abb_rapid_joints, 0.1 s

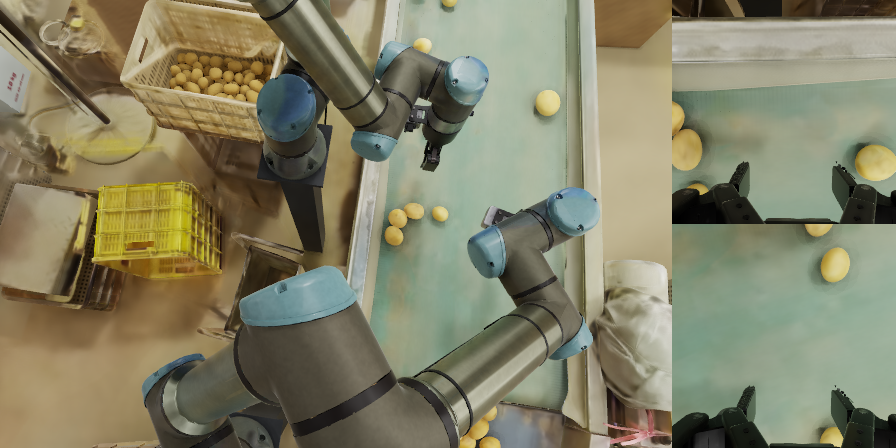R joints 125 -52 84 -122 -91 53, 497 163 587, 0 0 -100, 30 95 0, 65. L joints 73 -96 149 -144 -90 -14, 319 382 571, 0 0 -100, 4 100 0, 70. Camera 162 -72 1526, -4 25 -97, 99 15 0
T_ROB_R: MoveAbsJ [124.5,-51.5,83.6,-122.5,-90.5,52.6], vmax, fine, tool0;
T_ROB_R: g_MoveTo 64.8;
T_ROB_L: MoveAbsJ [73.0,-95.5,148.5,-143.5,-90.4,-13.7], vmax, fine, tool0;
T_ROB_L: g_MoveTo 69.8;

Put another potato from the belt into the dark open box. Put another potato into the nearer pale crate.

T_ROB_R: MoveAbsJ [122.9,-43.4,70.0,-116.8,-91.0,52.6], vmax, fine, tool0;
T_ROB_R: g_MoveTo 65.1;
T_ROB_L: MoveAbsJ [59.9,-95.1,148.8,-144.4,-90.3,-34.5], vmax, fine, tool0;
T_ROB_L: g_MoveTo 69.4;
